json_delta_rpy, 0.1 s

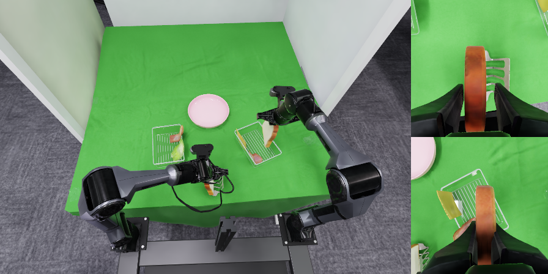R 340 -251 221, 33 3 -94, -7 -100 -5, 15. L 190 11 115, 33 -13 -94, -6 -99 12, 37. Camera -140 28 933, 52 -2 -86, -5 -100 -1

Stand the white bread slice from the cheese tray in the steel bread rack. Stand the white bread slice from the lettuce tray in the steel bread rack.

{"right": {"grip": 0.14}, "left": {"position": {"x": -2.8, "y": 0.7, "z": 6.3}, "grip": 0.38}}
